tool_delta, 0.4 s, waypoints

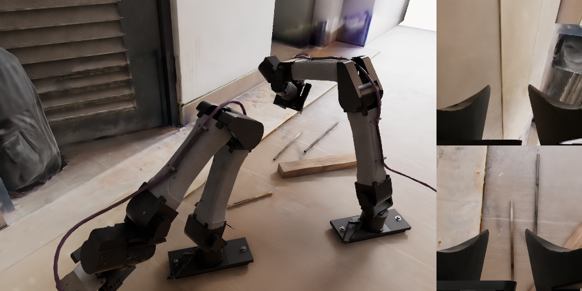R 276 595 1104, 49 59 64, 80 -1 -60, 59. L -263 650 486, -72 66 19, -55 -72 42, 62. Camera 746, 0 57 82, 100 0 0

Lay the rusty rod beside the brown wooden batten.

done
